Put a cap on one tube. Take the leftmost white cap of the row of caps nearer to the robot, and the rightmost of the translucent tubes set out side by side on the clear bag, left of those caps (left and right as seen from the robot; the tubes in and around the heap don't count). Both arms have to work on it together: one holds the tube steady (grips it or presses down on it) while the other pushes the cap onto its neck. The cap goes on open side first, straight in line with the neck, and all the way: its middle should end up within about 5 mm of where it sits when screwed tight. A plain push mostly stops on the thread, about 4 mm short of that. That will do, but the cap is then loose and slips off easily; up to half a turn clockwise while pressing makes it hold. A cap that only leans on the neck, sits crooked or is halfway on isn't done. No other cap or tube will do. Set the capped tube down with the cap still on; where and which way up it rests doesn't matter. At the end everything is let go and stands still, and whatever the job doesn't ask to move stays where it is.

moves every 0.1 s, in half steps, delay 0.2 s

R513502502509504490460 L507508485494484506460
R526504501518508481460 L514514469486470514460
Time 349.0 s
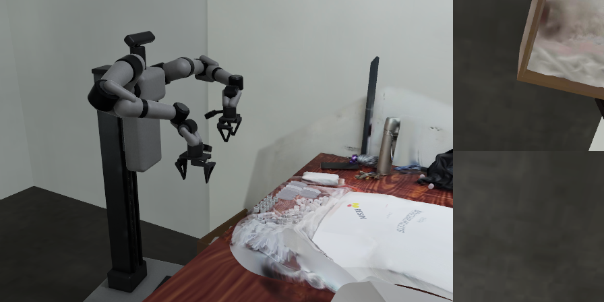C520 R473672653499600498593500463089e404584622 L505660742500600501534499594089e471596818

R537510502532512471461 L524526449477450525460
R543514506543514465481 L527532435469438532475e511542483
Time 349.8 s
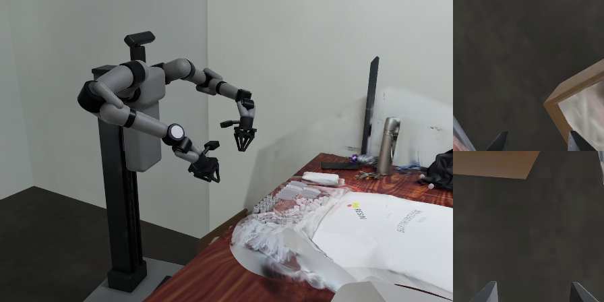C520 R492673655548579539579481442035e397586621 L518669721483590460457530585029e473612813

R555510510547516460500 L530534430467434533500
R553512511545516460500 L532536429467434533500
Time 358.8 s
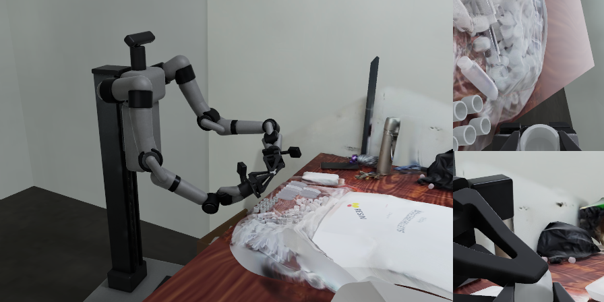C520 R545671671586458530536507407018e431653660 L546671670490527404463410479020e482642754

hold
hold
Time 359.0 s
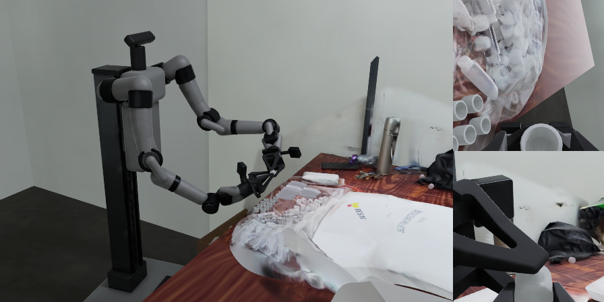C520 R545671671586458530536507407018e431653660 L546671670490527404463409479031e482642754

hold
R493502492 L511492524502500499500
R488504483 L521484546503500497500
R476510464499502503490 L521498541524494485492
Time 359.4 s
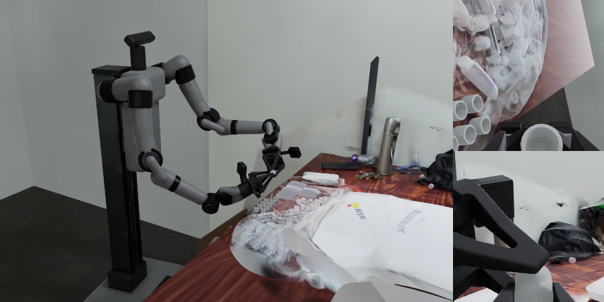C520 R545671671585458531537507407018e431653660 L546672670489527404463410478032e482642755

R468512452496504501490 L517510524542488474492
R474508446484516504490 L505516502547488470500
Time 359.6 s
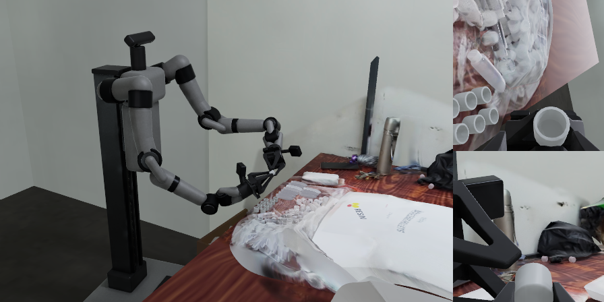C520 R544671670585458531537506407018e431653659 L547672673489529405463410477032e483641756

R486498443472526504490 L497526497545488473500
R494486447465526502490 L496532501547486472500e475522477
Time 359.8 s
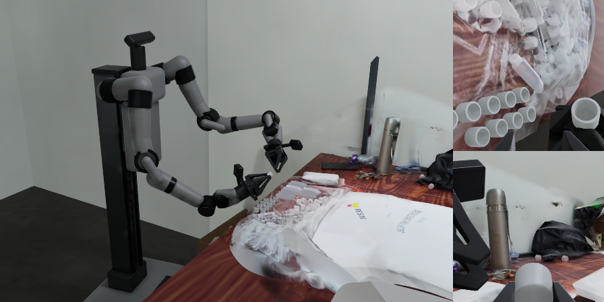C520 R541672664587460530534504406018e428652655 L550672678500548412454422458023e481643755

R499478449465526502490 L498528501547486472500e477516477
R500482453467526503490 L503524501547488470500
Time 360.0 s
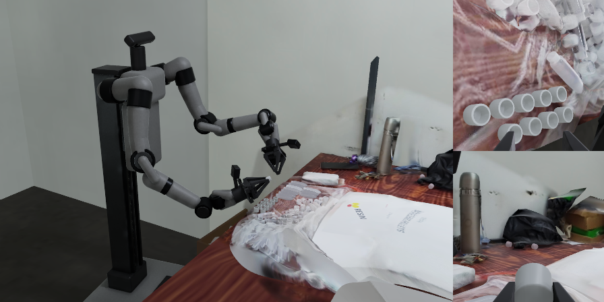C520 R540672658590464525524494403018e425650651 L550675678510563423449437442023e478646752

R498490460468522505490 L507522502549486470500
R500492464472520506490 L504520501545486471500
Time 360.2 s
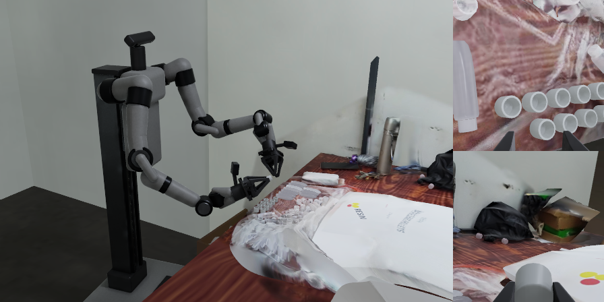C520 R540669652592467520515482403018e424648647 L550679679520574436446454430023e476648750

R498492467476518504490e477502489 L504518499543488472500
R498494477482514502490e475514501 L511526496532490478500e477502455
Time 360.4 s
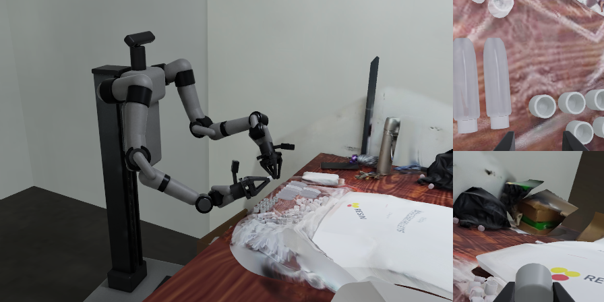C520 R540668648594471516507472404018e423646644 L551682680531582452445474421023e474648747

R494502479488512502490 L516536490524492485500e484496457
R495512491491508503490 L510536488511496494500
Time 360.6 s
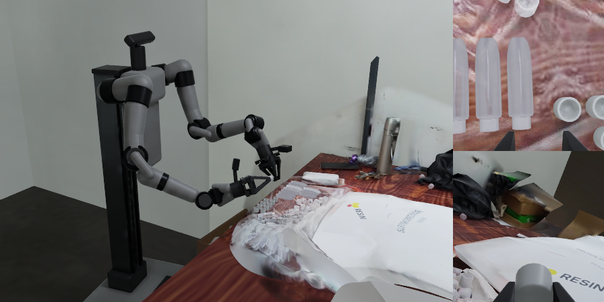C520 R541665645595472513502464407018e421645643 L552683680541584466447492416023e472649743

R494510489492506503490 L509526484
R498502494e484522514 L511510494
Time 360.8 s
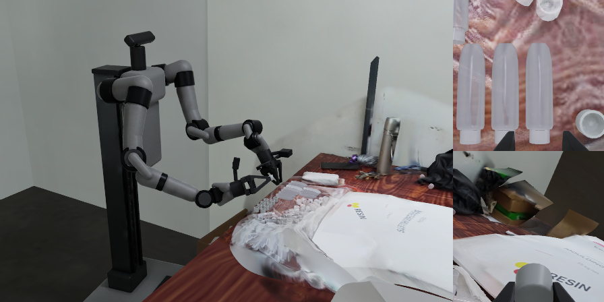C520 R540665643596473511499460408018e420646643 L553688679546585473449500414023e470649739

R499502496e485522516 L505500496e496498489
R496512506 L505492496e496500489
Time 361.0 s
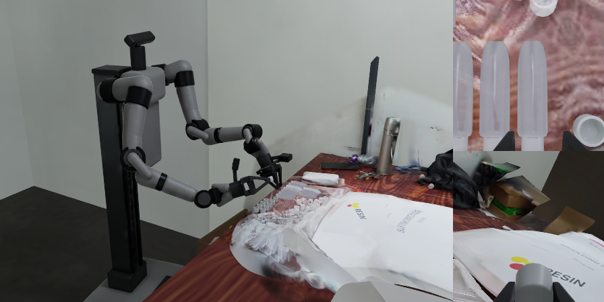C520 R540665642596474510498458409018e419646643 L553691679545585474449501414023e470648738

R497514514 L502492495
R500510511
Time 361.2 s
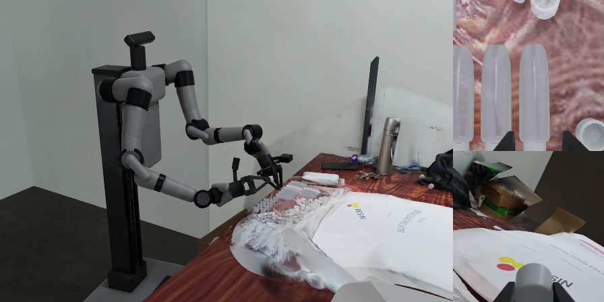C520 R540664640596473509497457410018e418648644 L554690678547585474449502414023e470648738

R499508509
R498508507
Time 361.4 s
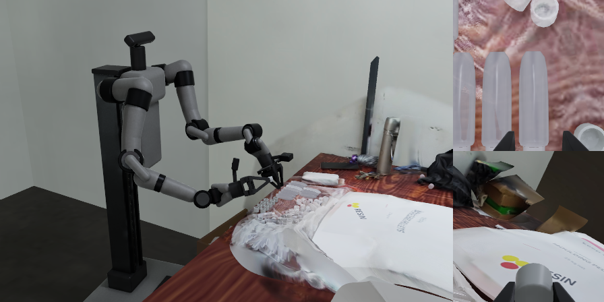C520 R540665641596474509497457410018e417648644 L555690678547584474449502414023e470648737

R499506503
hold
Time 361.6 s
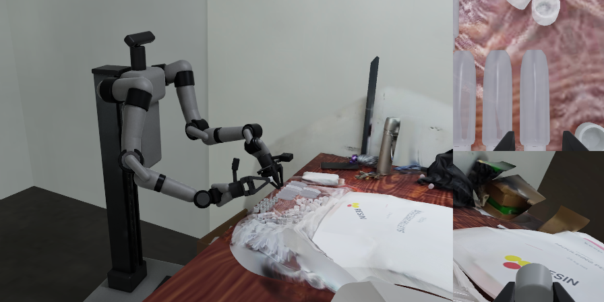C520 R540665641596474509497458409018e417649644 L555690678547585474449502414023e470648737

hold
hold
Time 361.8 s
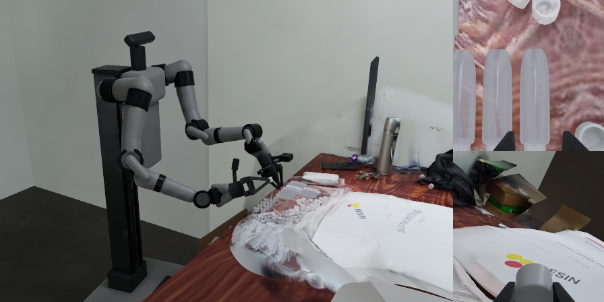C520 R540666642596474509498458409018e417649644 L555690678547585474449502414023e470648737

hold
L509520497
L518540491
L522548490
L524540491
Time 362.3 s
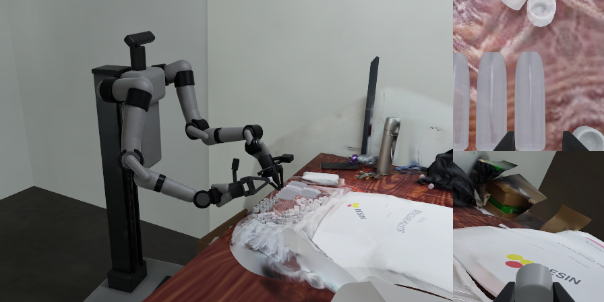C520 R540666642596474510498458409018e417649644 L555693677546585473449500414023e471647737

L521524488e504482469
L516516492e497488469
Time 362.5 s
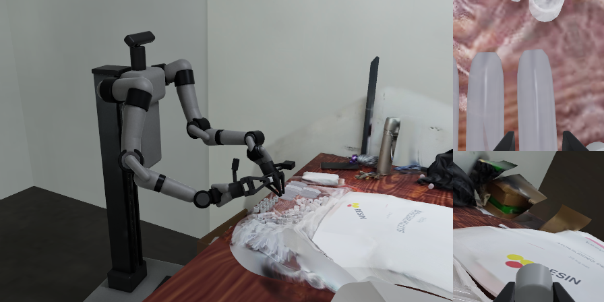C520 R540666642596474510498458409018e417649644 L557698677545585474449500414023e472646736

L507504489499500498486
L499504492500502500486
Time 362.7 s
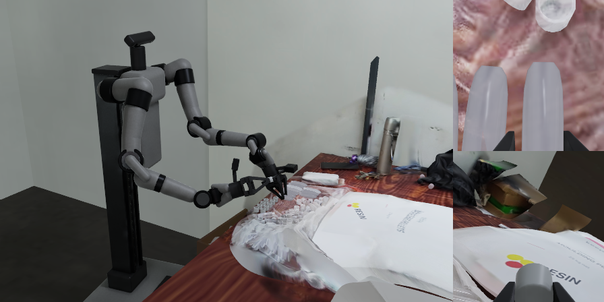C520 R540666642596474510498458409018e417649644 L559700676546585474449501414023e473644734

L504500501502500499492
L503502503502500499492
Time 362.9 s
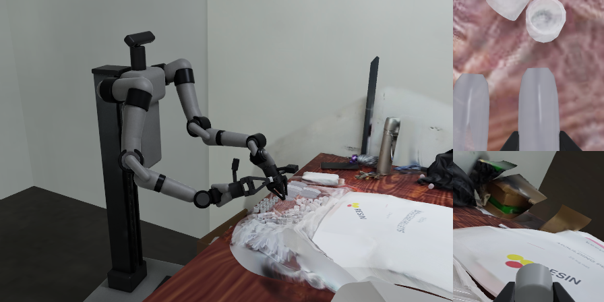C520 R540666642596474510498458409018e417649644 L559701675545585473449500414018e472643732

L501504504502500499492
L503504503
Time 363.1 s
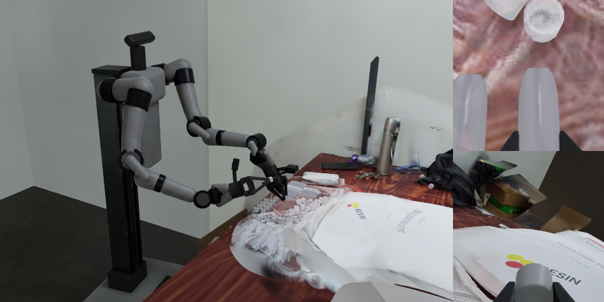C520 R540666642596474510498458409018e417649644 L559701675545585473449500414018e472643732

hold
L501502504
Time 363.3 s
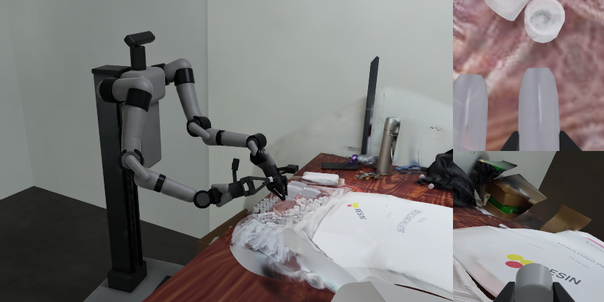C520 R540666642596474510498458409018e417649644 L559701675545585473449500414018e472643732

hold
hold
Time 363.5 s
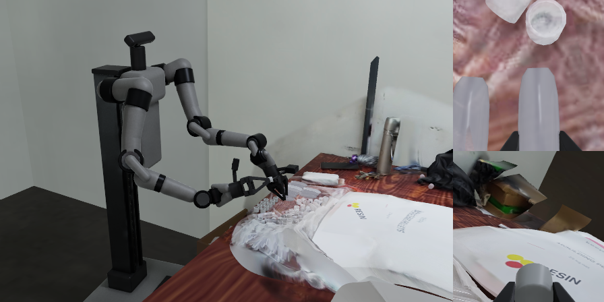C520 R540666642596474510498458409018e417649644 L560701675546585473449500414018e473643732

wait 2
L500470500
L500438500
L507418485472496499490
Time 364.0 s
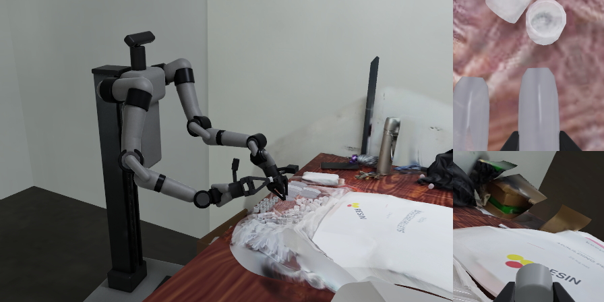C520 R540666642596474510498458409018e417649644 L559700675545585474449500414018e473643732

Re489524521 L513414470447490500490
Re486528526 L511436473434486505490e465524485
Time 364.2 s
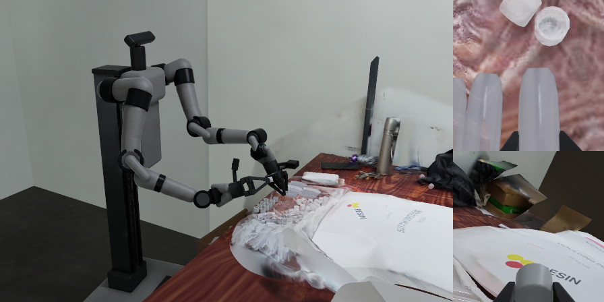C520 R540666642596474510498458409017e417649644 L559696676545586474450500414018e472643732

L507460472431486508490e461522480
L507458466429486509490
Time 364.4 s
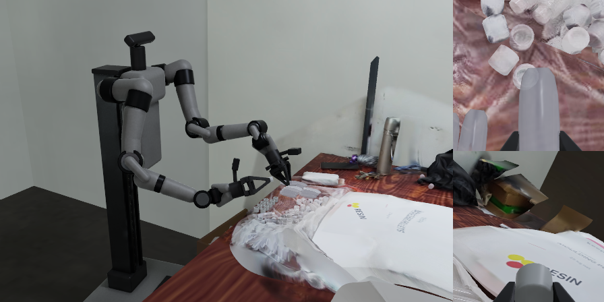C520 R540666642596474510498457410017e417650646 L563683672548576456453479414018e470646731

R501496496 L511444460427486505490
R508496510491504499490e497522527 L514438463427484503490
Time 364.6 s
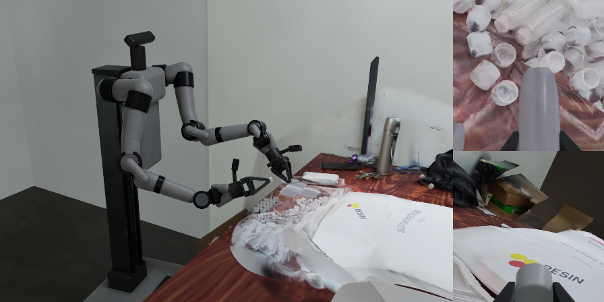C520 R540666643596474510498458409017e416652647 L563681670548566442459458419018e466648730

R516496522482506498490e503526537 L512440464425486506490
R526496548471508498490 L514446469428486507490e484502486
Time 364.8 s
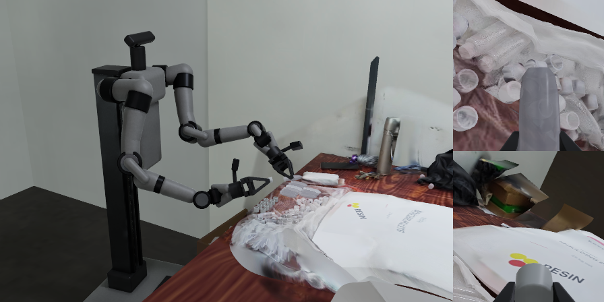C520 R540666642596475510497456410017e416652648 L565675667550549429463438431018e463649727

R533496556462512495490 L514444469429484504490e490502491
R537488550464510494490e530520549 L511456473440488505490
